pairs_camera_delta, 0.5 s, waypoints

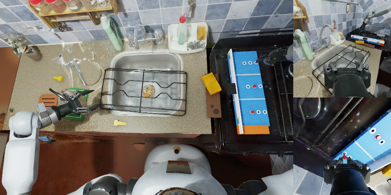R 582 -194 927, -16 -5 99, -72 68 -8, 15. L -234 -2 836, 80 -37 46, 54 78 -30, 76. Camera 1363, -16 -27 -95

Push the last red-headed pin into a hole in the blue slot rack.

R: position x=+0 y=+2 z=+4 rotation rx=-0.2 ry=-0.1 rz=+0.1 grip=-15 | L: position x=+0 y=+0 z=+0 grip=+1
